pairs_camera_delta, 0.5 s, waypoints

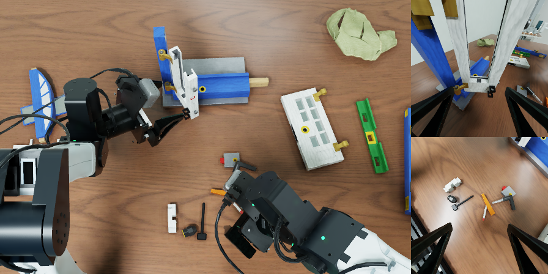R 74 138 804, -41 -1 91, 62 -73 27, 91. L -79 -72 870, 82 -36 45, 53 78 -33, 84. Camera 901, 0 -34 -94

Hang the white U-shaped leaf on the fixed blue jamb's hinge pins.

R: position x=+0 y=+0 z=+0 | L: position x=-11 y=+0 z=-22 rotation rx=+3.3 ry=+0.8 rz=+1.6 grip=-1
